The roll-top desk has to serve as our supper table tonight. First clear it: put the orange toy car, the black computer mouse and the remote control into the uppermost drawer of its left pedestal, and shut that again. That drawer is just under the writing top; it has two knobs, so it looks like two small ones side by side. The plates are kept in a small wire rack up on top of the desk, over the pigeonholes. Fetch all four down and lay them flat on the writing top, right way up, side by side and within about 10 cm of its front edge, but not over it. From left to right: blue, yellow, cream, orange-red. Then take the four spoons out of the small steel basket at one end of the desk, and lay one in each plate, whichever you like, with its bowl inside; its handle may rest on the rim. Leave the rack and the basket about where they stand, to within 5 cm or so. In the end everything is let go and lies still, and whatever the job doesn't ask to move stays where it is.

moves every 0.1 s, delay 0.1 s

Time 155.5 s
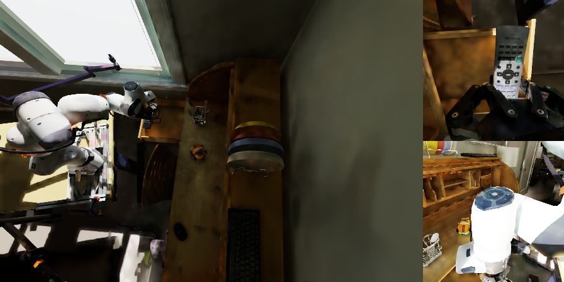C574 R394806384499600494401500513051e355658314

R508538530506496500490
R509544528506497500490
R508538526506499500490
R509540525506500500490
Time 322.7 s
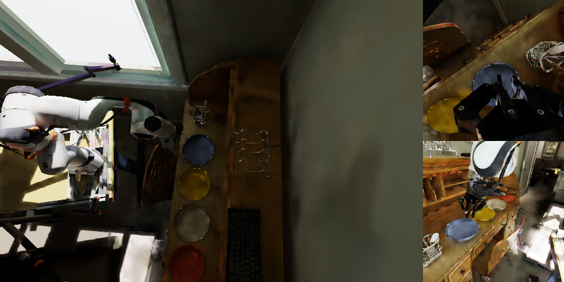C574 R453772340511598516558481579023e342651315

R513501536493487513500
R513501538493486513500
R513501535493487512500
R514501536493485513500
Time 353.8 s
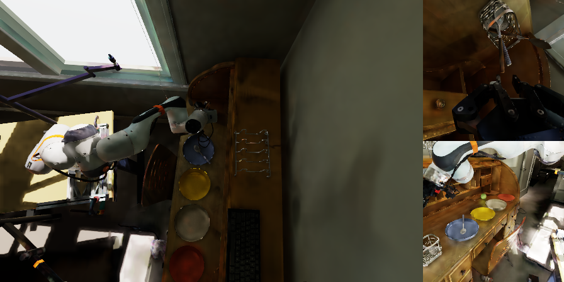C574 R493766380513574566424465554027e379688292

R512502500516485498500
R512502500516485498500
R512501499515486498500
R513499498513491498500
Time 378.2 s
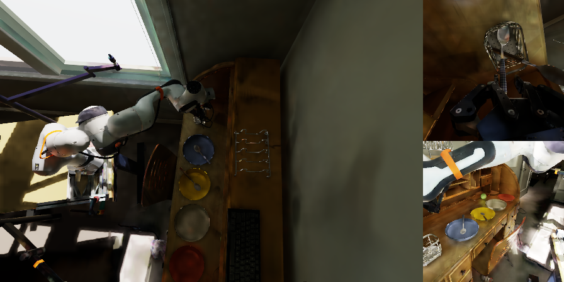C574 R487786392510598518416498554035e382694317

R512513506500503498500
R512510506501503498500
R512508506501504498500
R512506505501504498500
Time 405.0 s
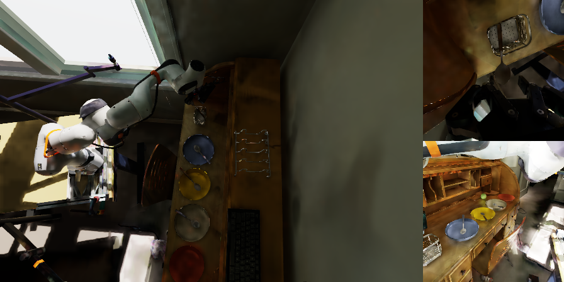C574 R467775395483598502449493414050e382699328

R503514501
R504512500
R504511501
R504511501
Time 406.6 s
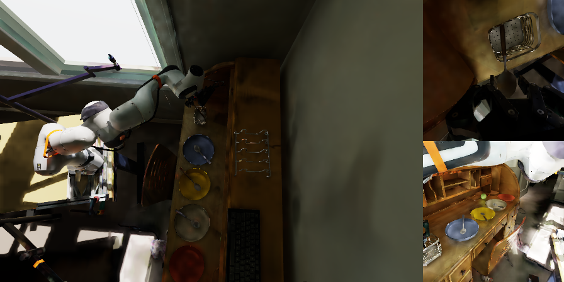C574 R468783395485599502448494415050e382700326

R499498501
hold
hold
hold
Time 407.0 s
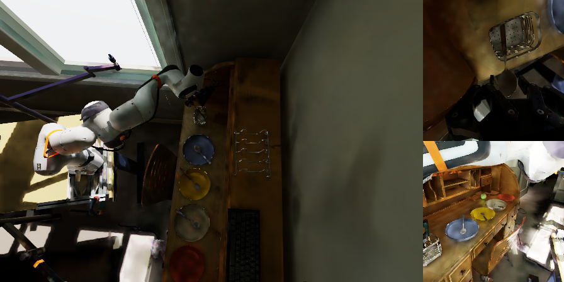C574 R468782396485599503448495415050e382700326

hold
R499501499500499500460
R499502499500499500460
R499502499500500500460
R500501500500500500462
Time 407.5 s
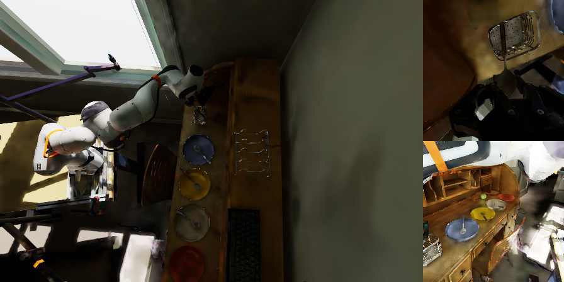C574 R467783396485599503448494415034e382699326

R501501500500500500466
R500501500500500500466
R499494500500500500466
R497488501
R493472501
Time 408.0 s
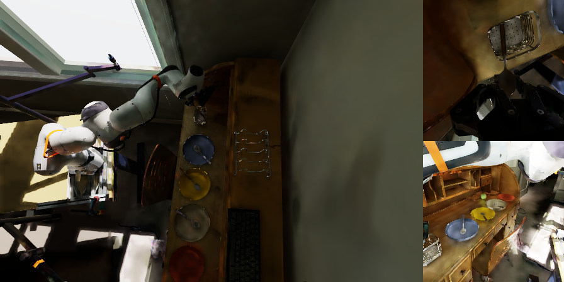C574 R467782396485599503448495415034e382698325

R488457501
R483441500
R478431499
R474425498
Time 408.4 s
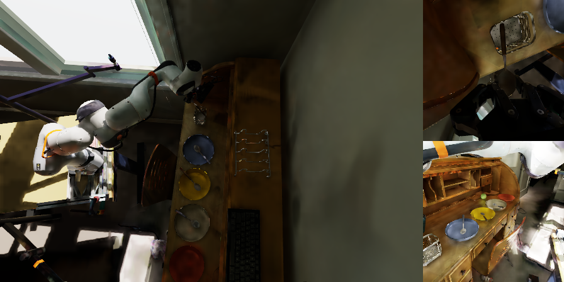C574 R466769397487599504448496414034e380693324

R472424498
R478447497
R484470497
R489490497
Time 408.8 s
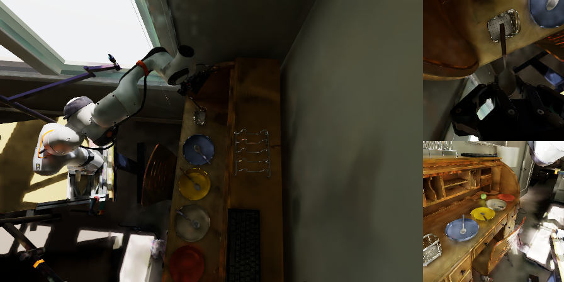C574 R461750398488599503449496414034e376685323

R492500497500500503490
R493501498500500504490
R495499498
R498497500
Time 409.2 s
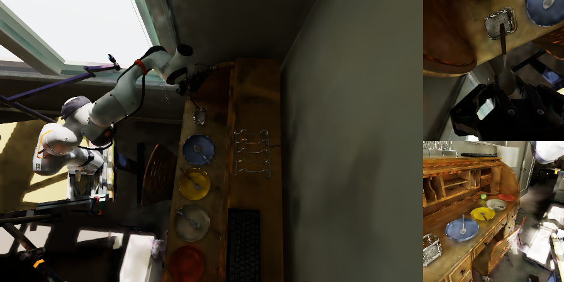C574 R459751397485599502449494414034e376683323

R500497501
R502497501
R503497501
R503497501
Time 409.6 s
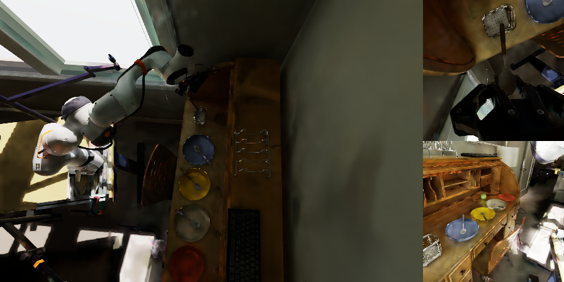C574 R458751397484599502448494415034e376683323

R502498501
R501500502
hold
hold
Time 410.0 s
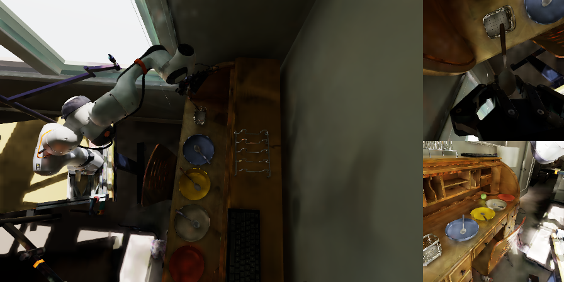C574 R459750397485599502448494415034e376683323

hold
hold
hold
hold
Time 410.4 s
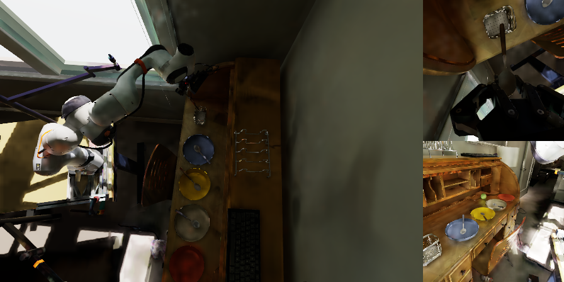C574 R459750397485599502449494414034e376683323

hold
R500489488500500498490
R501477475499500497490
R501480461498501495490
R497487451497500495490
R493498446496500494490
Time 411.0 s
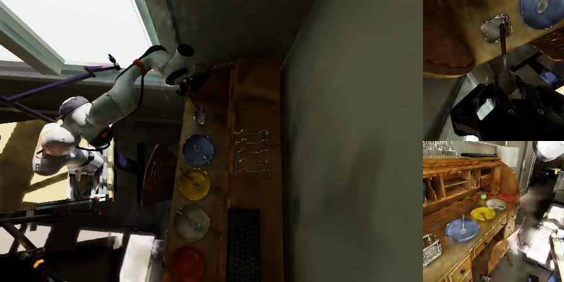C574 R461745389487599502448495415034e374680319

R492505457496500495490
R490510458496500494490
R490511458496499493490
R490512454496499493490
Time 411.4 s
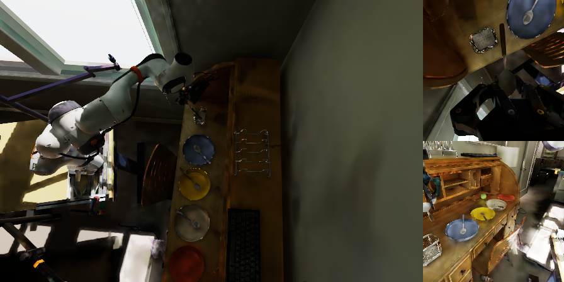C574 R462747377491600499447494415034e370673311

R489509460496499494490
R489509458496499493490
R490509457496499493490
R490510452495499492490
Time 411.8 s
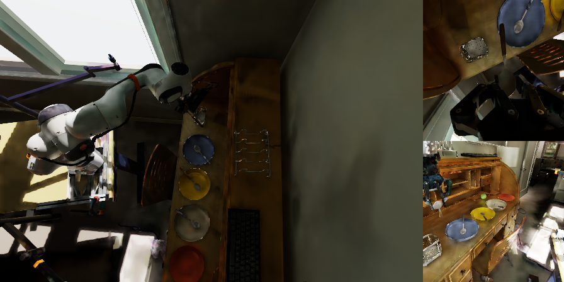C574 R462749365495600496447494415034e366667305

R490509459495499493490
R489509458495499493490
R490510457495499493490
R490511453495499492490
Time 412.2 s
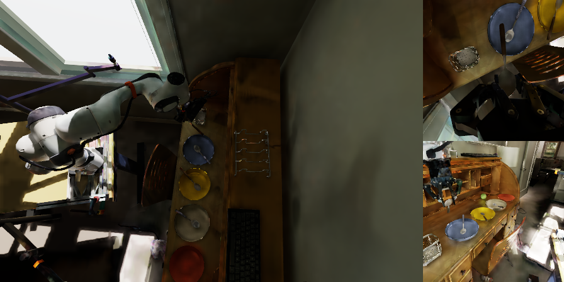C574 R462751352499600494446494416034e361662301

R491509460495499493490
R491509458495499493490
R491510457495498492490
R492511452494498491490
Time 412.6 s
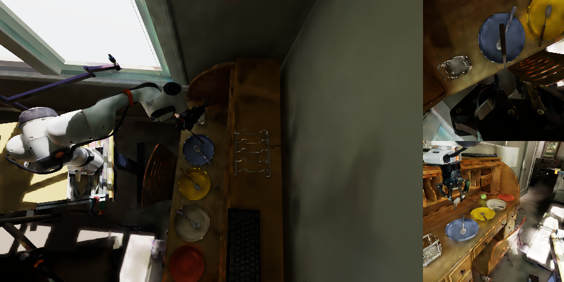C574 R462753341504600492446495416034e356659298

R491510459494498493490
R490510457494499493490
R491510456494499493490
R492511451493499492490
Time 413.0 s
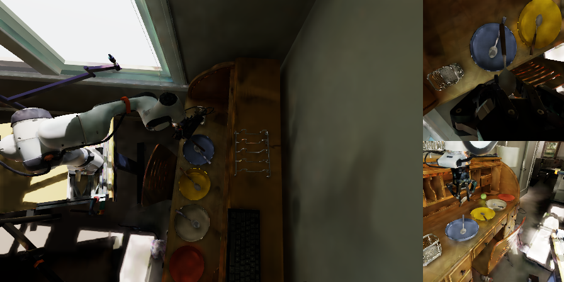C574 R462756329508599489445496416034e351656295

R492510458494498493490
R492510457494498493490
R492510456494498492490
R492511452494498492490
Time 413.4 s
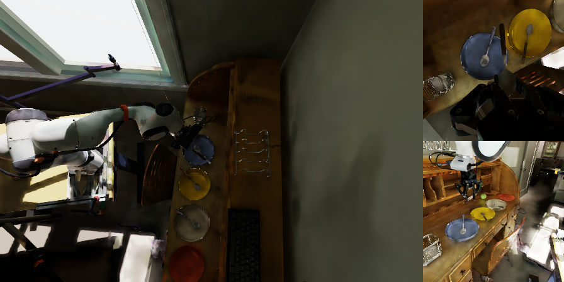C574 R463758316514598486445496417034e347654294

R491510460494498493490
R490510459494499494490
R490510458494499493490
R491511454494498493490
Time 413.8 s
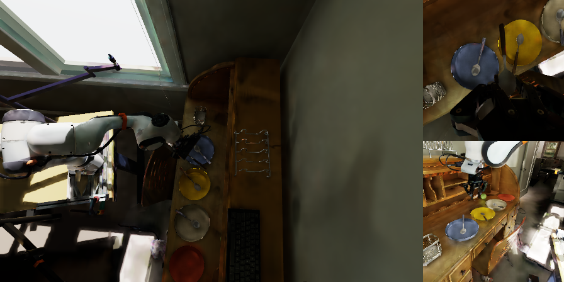C574 R463760304518597483444496417034e345652293

R491510462495498494490
R490510462495498494490
R491511461495498494490
R491511457495498493490
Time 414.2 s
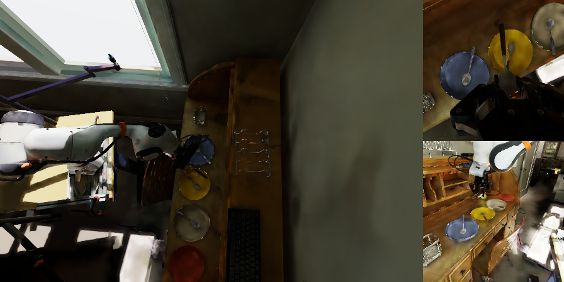C574 R463763291523595479444496417034e343652291

R491510465495498494490
R490510464496498494490
R491510464496498494490
R491511460496498494490
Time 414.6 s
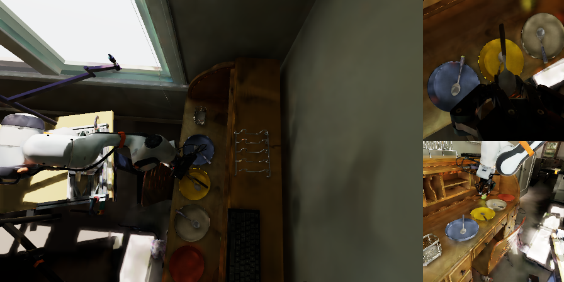C574 R463765278528593476444496418034e342652289

R491511468496498495490
R491512468497498495490
R493513469498498494490
R494515465498498493490
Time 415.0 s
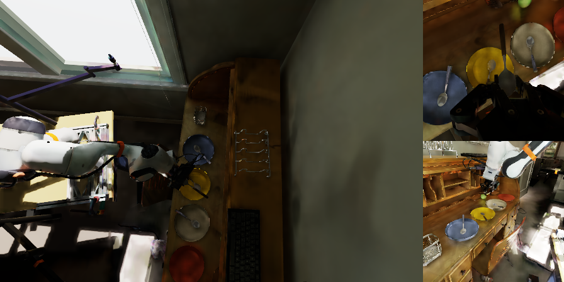C574 R463766265532591472444494417034e342652286

R494515472499499494490
R494517472500499494490
R496517472500499494490
R497516468499499493490e505507487
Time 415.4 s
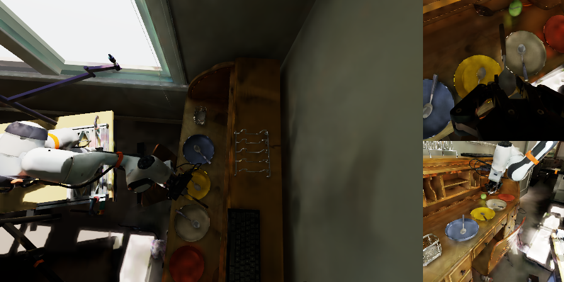C574 R462769252536588469444493417034e342653282

R498514475500500494490e505506490
R500514474500500494490
R502514474500499493490
R503515470500499492490
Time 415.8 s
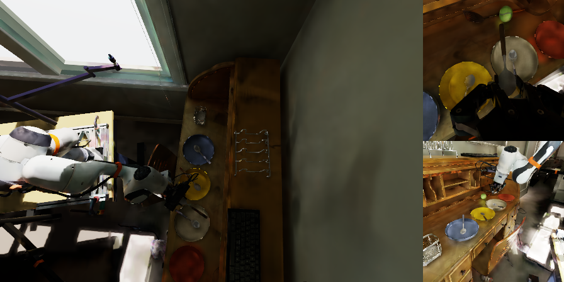C574 R461771240539585466444493418034e343655279

R503515477501499493490
R503516476501499494490
R505516475501499494490
R505515470500499493490
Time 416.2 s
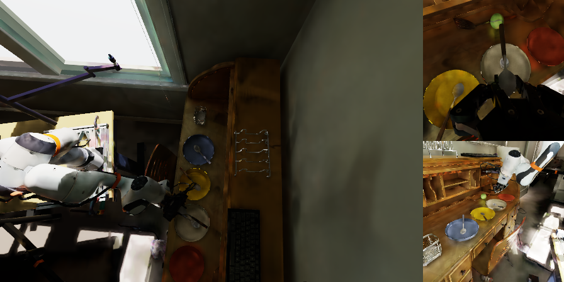C574 R461773228543583463443493418034e345658275

R505514478501499493490
R505516477501498493490
R506516476501498493490
R506517471501498493490
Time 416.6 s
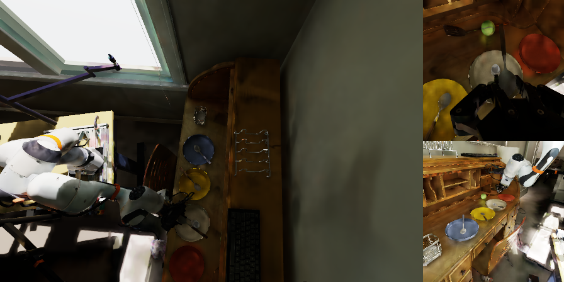C574 R461775216546579460443493418034e347662270

R506516478502498493490
R506517477502498493490
R506517476502498493490
R506517471502498493490
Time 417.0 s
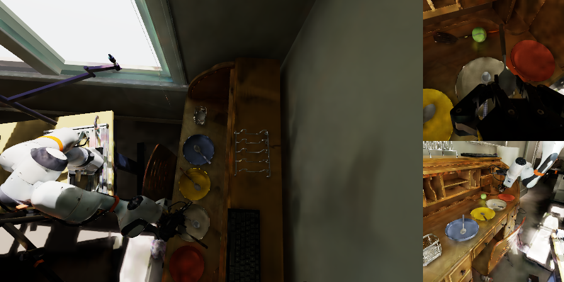C574 R461777204550576458442493419034e349667265

R506516479503498493490
R506517477503498493490
R505518475503498493490
R505519469503498492490
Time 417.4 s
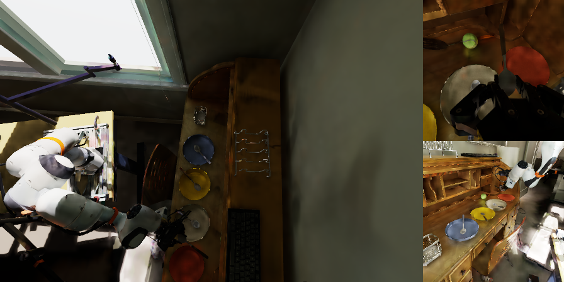C574 R462779192553572455442492419034e351672260

R503518476504498493490
R504518475505498493490
R505518474505497492490
R506518470504497492490
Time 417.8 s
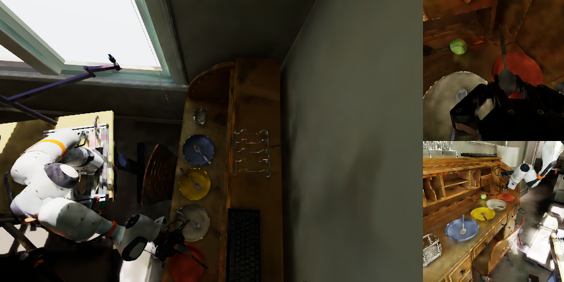C574 R461782180556568453442492419034e351679253

R505517477505497492490
R505519475505497492490
R506520474505497492490
R507521470504497491490
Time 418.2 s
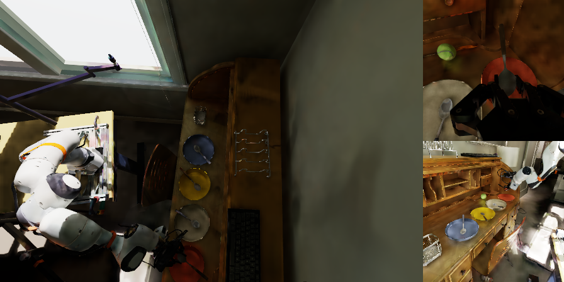C574 R461784168559565451441493419034e349688246

R506519478504497492490
R506529483504497493490e497548478
R506538488505496494490e497553479
R507544490505496494490
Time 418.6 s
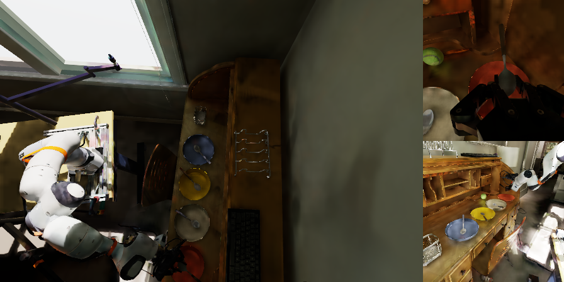C574 R461790158561562450441493420034e349699240

R507539495505496494490
R505537501505496495490
R504532505504496495490
R504528508504496496490
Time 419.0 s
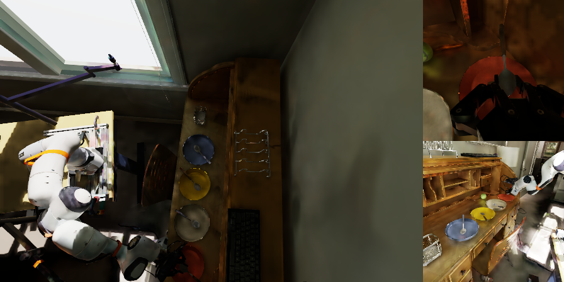C574 R462801155562561451441495419034e349711237

R504524508504497496490e497527495
R503521508504498497490
R504518509504498497490
R504516511504498496490
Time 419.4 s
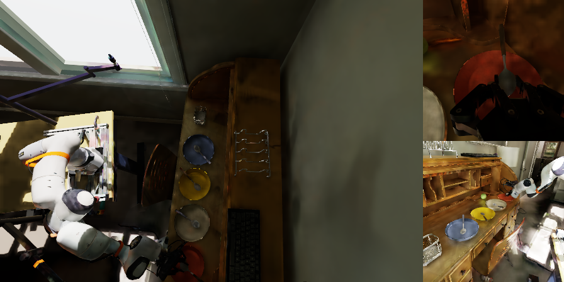C574 R462806154563561451442495419034e348717235

R504515512504498496490
R503514511505499496490
R501515509505500497490
R501512509505500497490
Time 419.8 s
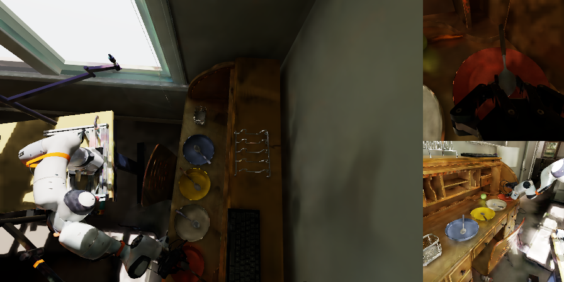C574 R463810154563560452443495418034e348720235

R502509510505499497490
R502506511505499497490
R503505511504499497490
R503505512505499497490
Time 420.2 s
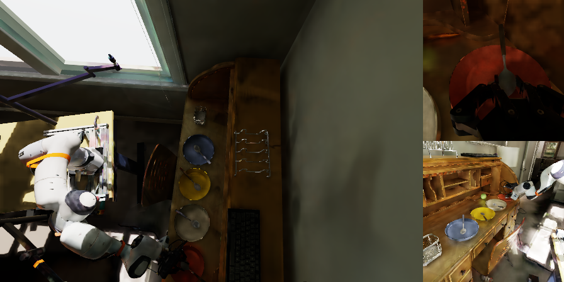C574 R462811154563560451442495419034e348722235

R503505512505499497490
R501505510504499498490
R500503508503499498490
R499501505
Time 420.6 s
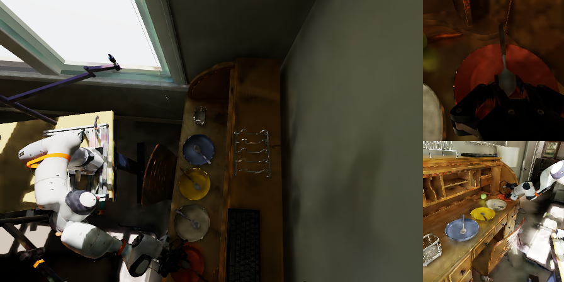C574 R463812156564560453442498418034e348723235

R498499502
R498499501
hold
R501500502
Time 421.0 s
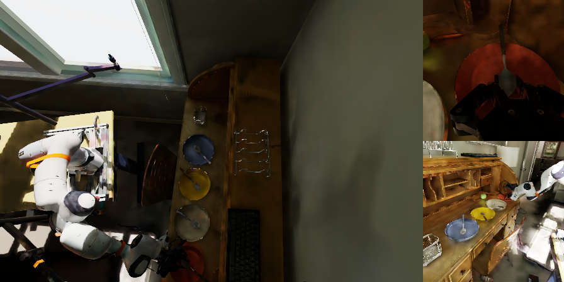C574 R463812156565560454443500418034e347723234

R501500502
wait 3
R500500501500500501540
R500500501500500501540
R499500501500500501540
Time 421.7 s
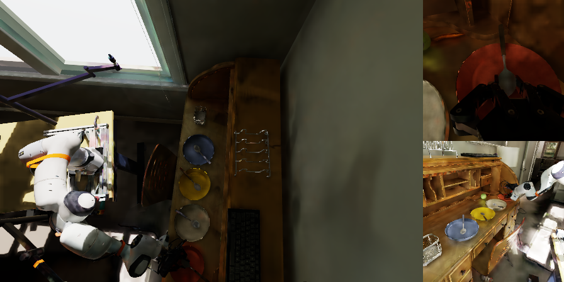C574 R463812157566560455443500418041e347723234

R499500500500500501540
R494478502500500501535
R490457505500500500526
R482437513500500500518
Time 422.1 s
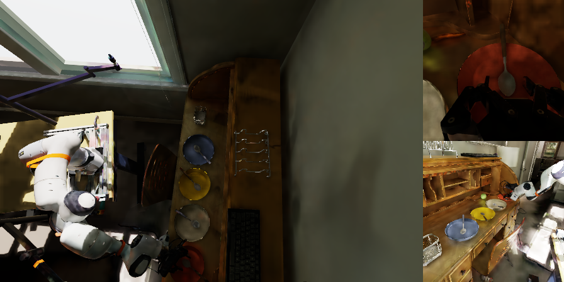C574 R463809157566560455443500418075e346718234

R473427520500500501509
R461430532
R452437541499501503500
R447445550499501503500
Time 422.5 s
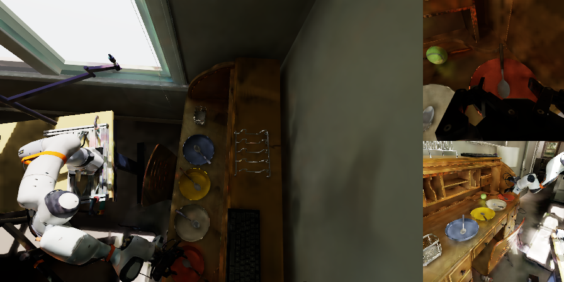C574 R458789162568559456444502417084e338700235

R444450554499501503500
R443451555499502503500
R443451555498502503500
R457464539497502503500
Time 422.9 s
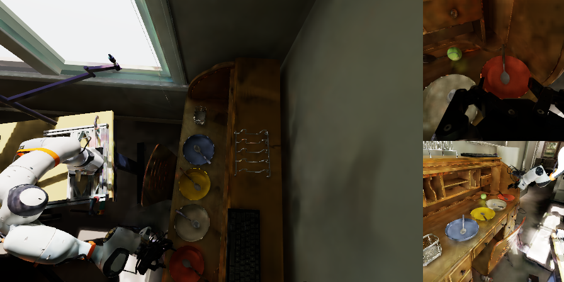C574 R445774176568560458445504417084e325680239

R471477524496502503500
R484488511496502502500
R494493505496502501500
R499494501497501500500
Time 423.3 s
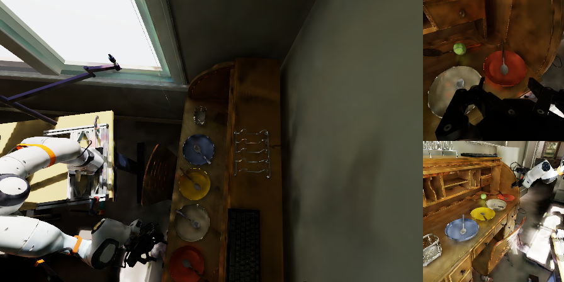C574 R438770183565562457444502417084e319670245

R500493499497501499500
R501492498
R500493498
R500496499
